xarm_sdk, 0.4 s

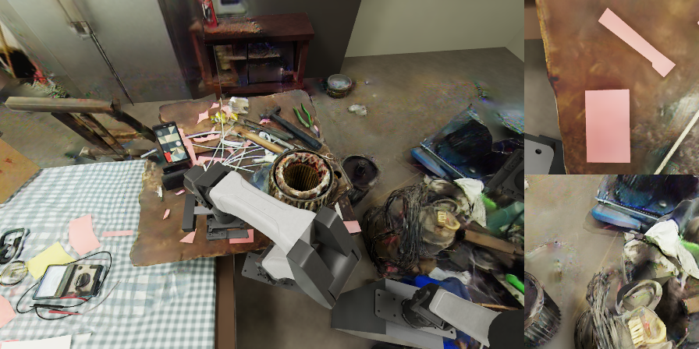R 310 -308 211, 70 -27 -66, -36 -93 1, 46. L 85 304 98, 1 0 -100, 95 32 0, 64. Camera -122 191 728, 51 15 -84, 27 -96 -1
right.set_servo_cartesian([309.7, -307.9, 210.7, 179.3, -48.9, -20.4])
right.set_gripper_position(534)
left.set_servo_cartesian([85.3, 303.6, 98.2, 179.7, 0.3, 108.8])
left.set_gripper_position(733)

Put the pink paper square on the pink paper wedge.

right.set_servo_cartesian([309.5, -307.7, 210.7, 179.3, -48.9, -20.4])
left.set_servo_cartesian([80.6, 298.3, 96.4, 180.7, 0.5, 109.8])
left.set_gripper_position(731)
